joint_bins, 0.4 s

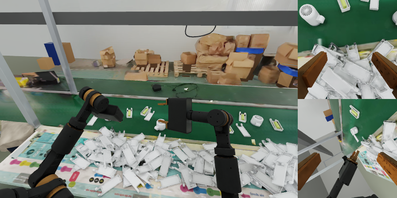R joints 138 -129 92 87 8 -80 -101, 586 -45 239, 59 73 -36, -51 -1 -86, 72. L joints -128 -105 123 -92 2 103 -21, 624 196 160, 49 -13 -86, -26 -97 -1, 56. Base. Camera 54 1 654, 84 1 -54, 1 -100 -1

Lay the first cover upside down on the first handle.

128 128 128 128 128 128 128 255 128 128 128 128 128 128 128 198 142 136 130
